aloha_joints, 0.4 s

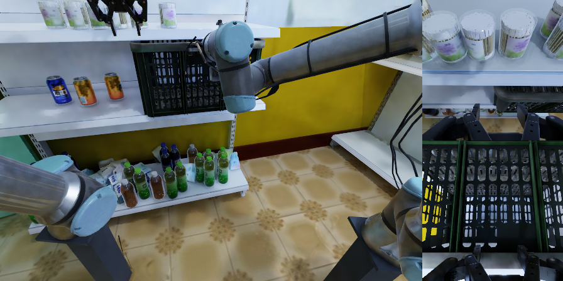R joints 151 -74 99 -188 -131 12, 376 100 962, 92 32 -22, -32 95 1, 62. L joints -115 -59 -94 -93 112 -220, 281 317 1027, 49 18 -85, 33 -94 -2, 62. Camera -347 15 1086, 82 7 -57, 9 -100 0
[-2.015, -1.037, -1.646, -1.627, 1.959, -3.834, 0.71, 2.630, -1.291, 1.719, -3.276, -2.279, 0.206, 0.71]

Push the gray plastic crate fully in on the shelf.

[-2.015, -1.037, -1.646, -1.626, 1.959, -3.834, 0.70, 2.601, -1.246, 1.681, -3.323, -2.257, 0.175, 0.70]
